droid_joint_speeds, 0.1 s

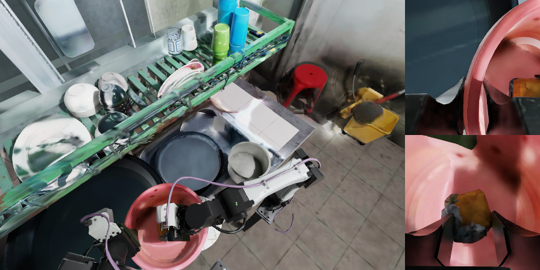R joints 67 91 83 -20 15 7, 222 187 257, 58 68 -46, 77 -64 2, 48. L joints 30 82 92 -76 44 38, 290 279 270, 60 -45 -66, -40 -88 24, 20. Camera 72 188 966, 37 -39 -84, -73 -68 0

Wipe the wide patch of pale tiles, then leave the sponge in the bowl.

[0.00, 0.00, -0.01, 0.00, 0.00, 0.00, 0.52, 0.00, 0.00, 0.00, 0.00, 0.00, 0.00, 1.00]
